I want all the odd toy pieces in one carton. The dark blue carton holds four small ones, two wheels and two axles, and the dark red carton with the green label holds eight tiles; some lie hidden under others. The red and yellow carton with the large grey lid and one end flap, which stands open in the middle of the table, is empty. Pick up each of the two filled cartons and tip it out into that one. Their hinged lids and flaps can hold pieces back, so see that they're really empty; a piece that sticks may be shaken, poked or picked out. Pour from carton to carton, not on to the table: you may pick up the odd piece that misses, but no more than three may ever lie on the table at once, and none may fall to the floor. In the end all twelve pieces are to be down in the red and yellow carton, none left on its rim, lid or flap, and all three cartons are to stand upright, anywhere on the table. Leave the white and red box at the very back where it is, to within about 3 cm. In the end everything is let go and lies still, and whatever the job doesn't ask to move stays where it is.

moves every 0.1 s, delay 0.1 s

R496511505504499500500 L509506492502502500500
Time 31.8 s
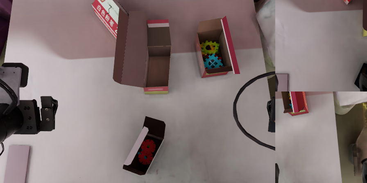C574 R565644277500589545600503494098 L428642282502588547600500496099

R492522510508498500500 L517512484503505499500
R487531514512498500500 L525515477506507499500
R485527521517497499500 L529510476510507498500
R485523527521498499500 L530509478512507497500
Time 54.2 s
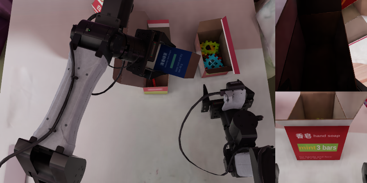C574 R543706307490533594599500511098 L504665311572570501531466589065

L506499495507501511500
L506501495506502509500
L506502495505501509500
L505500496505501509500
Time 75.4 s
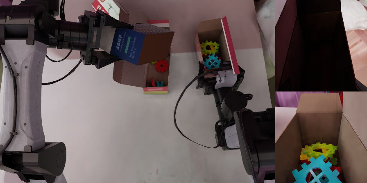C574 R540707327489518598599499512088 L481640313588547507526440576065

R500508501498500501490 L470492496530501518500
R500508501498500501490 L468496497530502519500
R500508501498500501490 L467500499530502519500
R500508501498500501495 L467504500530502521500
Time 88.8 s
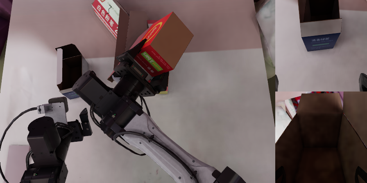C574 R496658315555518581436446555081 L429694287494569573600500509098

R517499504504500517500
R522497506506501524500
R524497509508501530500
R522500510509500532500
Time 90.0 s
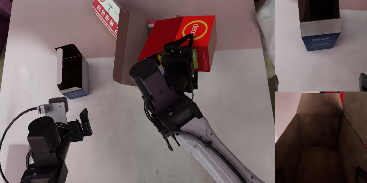C574 R520663318543538582486413548081 L429695287494569572600500509098

R507507512511498536500
R506507512511498536500
R505507512512498536500
R503507512512497536500
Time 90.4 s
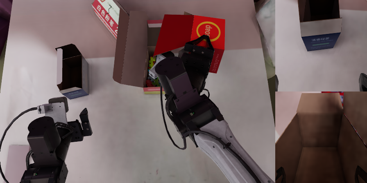C574 R526669320534544583512410542081 L429695287494569572600500509098

R502506512513497536500
R501505513513497536500
R500504513514498537500
R499503513514498537500
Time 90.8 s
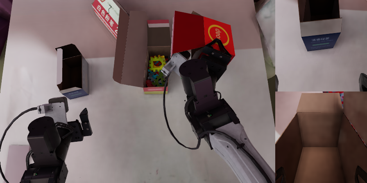C574 R532676321524547585538415536081 L429695287494569572600500509098

R498503512514498537500
R497502512515498536500
R496502512515498536500
R496504512515498536500
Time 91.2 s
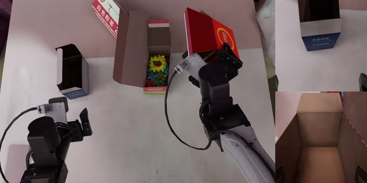C574 R536682322513545588565429527081 L429695287494569572600500509098

R496506512514498535500
R495511512513497535500
R494513511513497535500
R494512511513497535500
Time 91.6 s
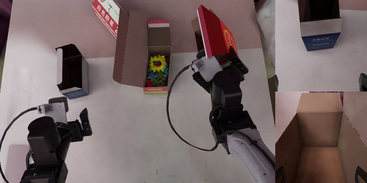C574 R539687323506540591581445519081 L429695287494569572600500509098

R494510511514498535500
R494508511514498534500
R494510509515498534500
R495511508515498534500
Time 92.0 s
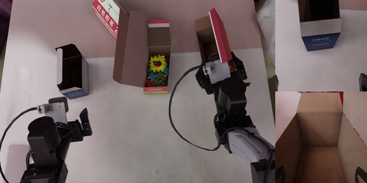C574 R540696324499535594594469513081 L429695286494569572600500509098

R495517507514498530500
R495520507513497525500
R494516506512496518500
R493515504509496512500
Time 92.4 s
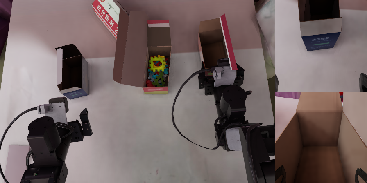C574 R541705326495526596599491508081 L429695286494569572600500509098

R493510502505495507517
R493507502502495505517
R493504502501495504512
R493500503502496504500
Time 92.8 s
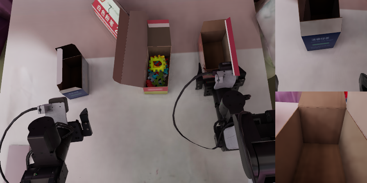C574 R541709326493522597600496508097 L429695286494569572600500509098

R494500502502496504500
R494500503502496504500
R495499494502496503500
R496498485502496503500
R497495471499496503500
R498489463497496503500
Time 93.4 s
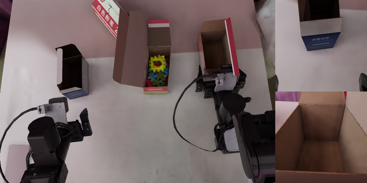C574 R541710322493524597600497508098 L429695286494569572600500509098

R498480470499496503500
R498474473495496503500
R498478470488496502500
R498481469485496502500
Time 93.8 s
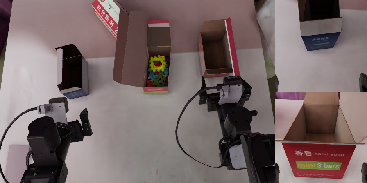C574 R542703312493526596600497508098 L429695286494569572600500509098

R497486473485496502500
R496507481485496502500
R496523486485496502500
R495527491488496502500
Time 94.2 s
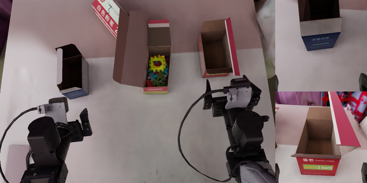C574 R543693305494532594600497508098 L429695286494569572600500509098

R495519494492496502500
R495512497495496503500
R495509498497496503500
R495507499497496503500
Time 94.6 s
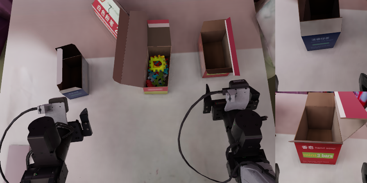C574 R543696304494537593600497508098 L429695286494569572600500509098

R494506499498496503500
R494506499498496503500
R494505499498496503500
R494505499498496503500
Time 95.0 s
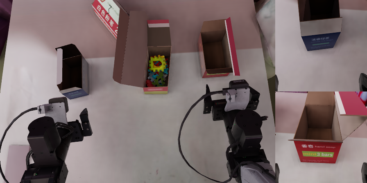C574 R543696304494538592600497508098 L429695286494569572600500509098

R494505499498496503500
R494504500499496503500
R494504500499496503500
R495504500499497502500
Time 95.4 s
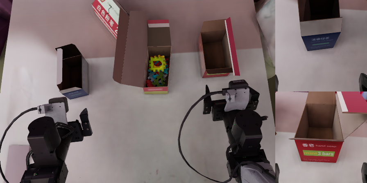C574 R543697304492538592600497509098 L429695286494569572600500509098

R496504500499497502500
R497503500499498502500
R496504500499498502500
R497504500499498502500
R497504500499498502500
R497503500499498502500
R497504500499498502500
R497504500499498502500
R497504500499498502500
R497503500
R497504500499498502500
R497503500
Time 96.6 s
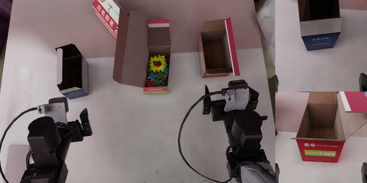C574 R543697304492538592599498510098 L429695286494569572600500509098

R497503500
R498502500
R498502500
R498503500
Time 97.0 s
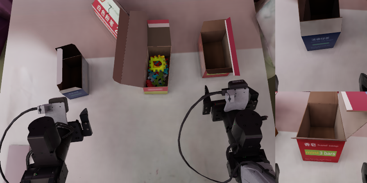C574 R542697304491538592599498510098 L429695286494569572600500509098

R498502500
R498502500
R498502500
R498503500
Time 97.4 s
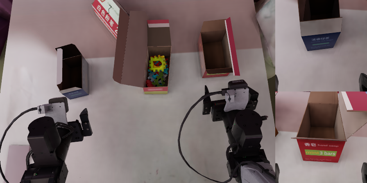C574 R542697304491538592599498510098 L429695286494569572600500509098

done
